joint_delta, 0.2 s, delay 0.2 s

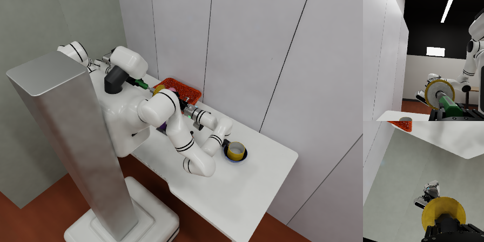R joints 5 101 -91 -89 -58 -87 -115, 222 -26 324, -1 100 1, -91 0 -42, 30. L joints -13 -73 -43 -63 5 -93 128, 221 131 327, 2 -99 11, -100 -1 9, 28. Camera -392 -618 1027, 55 43 -72, 62 -79 0

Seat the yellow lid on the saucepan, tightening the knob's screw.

R500499500500500500500470 L500490484507516493563473
